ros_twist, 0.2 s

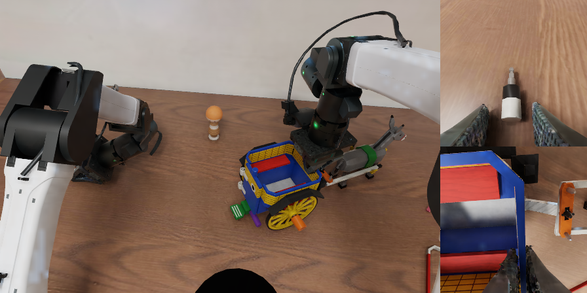R 372 -160 124, 1 0 -100, 45 -89 1, 5. L 397 373 14, -12 85 -51, 99 14 1, 36. Camera -25 2 567, 70 4 -71, 9 -100 3

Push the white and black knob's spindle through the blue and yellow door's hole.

right_twist: {linear: {x: 0.000, y: 0.000, z: 0.000}, angular: {x: 0.00, y: 0.00, z: 0.00}}
right_gripper: {position: 0.001}
left_twist: {linear: {x: -0.002, y: 0.004, z: -0.001}, angular: {x: 0.00, y: 0.00, z: 0.00}}
left_gripper: {position: 0.037}
